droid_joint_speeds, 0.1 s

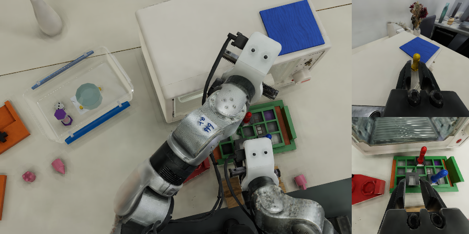R joints -6 -34 6 -45 74 52 -59, 249 -145 43, 77 -2 -63, -2 -100 1, 25. L joints -95 -7 -26 38 -45 49 18, 386 -192 208, 66 -64 -40, -70 -72 1, 10. Camera 142 16 819, 25 -5 -97, -21 -98 0

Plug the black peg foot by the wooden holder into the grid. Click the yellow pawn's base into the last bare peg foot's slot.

[0.05, 0.02, 0.06, 0.04, -0.15, -0.06, 0.10, 1.00, 0.00, 0.00, 0.00, 0.00, 0.00, 0.00, 0.00, 1.00]
